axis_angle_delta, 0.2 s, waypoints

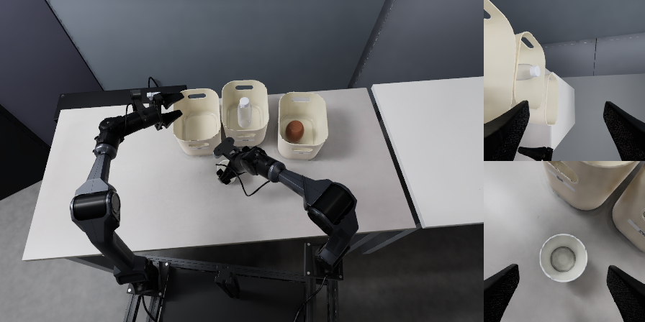R 323 -14 142, 39 35 -85, 66 -75 -1, 96. L 476 141 305, 52 -83 -20, -2 -24 97, 82. Camera -144 -29 1062, 46 -2 -89, -9 -100 -2

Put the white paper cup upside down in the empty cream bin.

right position: 1.1 0.9 -3.8; rotation: 0.08 0.92 0.37 0.3; gripper: 9.6
left rotation: 0.04 -0.03 1.00 0.1; gripper: 8.1
